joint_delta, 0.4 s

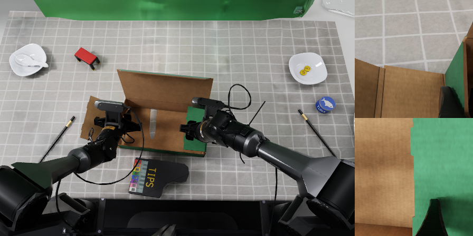R joints 49 93 -58 -7 44 61, 232 -51 76, 22 15 -97, -10 -98 -17, 51. L joints -32 87 -22 -45 -24 27, 308 193 43, 74 -9 -67, -13 -99 0, 18. Camera 2 2 856, 34 2 -94, 2 -100 -2

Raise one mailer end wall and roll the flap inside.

R502512505495506511501 L503497498498501504502
